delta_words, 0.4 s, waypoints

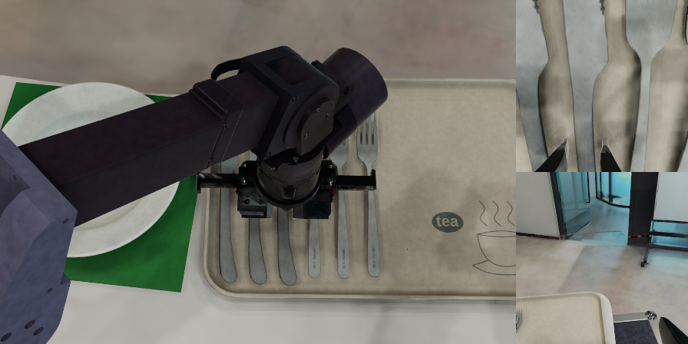R 298 450 171, 10 8 99, 99 4 -10, 88. L 26 659 287, -1 100 8, 100 1 -2, 21. Camera 678, 0 89 45, 100 0 0

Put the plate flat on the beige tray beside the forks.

R right 0 tipaway 0 open 1 L left 23 up 52 near 4 tipaway 5 ccw 4 tipright 1 open 21
